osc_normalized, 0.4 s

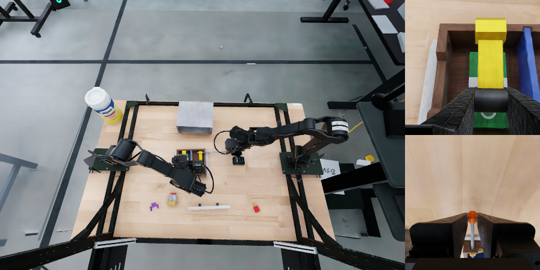R 55 -122 30, -2 49 -87, -100 -6 -1, 12. L -13 113 48, 68 5 -74, 7 -100 0, 20. Camera -243 14 920, 40 1 -92, 2 -100 0

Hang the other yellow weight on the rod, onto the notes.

[0.000, 0.000, 0.000, 0.000, 0.000, 0.000, 1.00, 0.030, -0.036, -0.016, 0.000, 0.000, 0.000, 1.00]
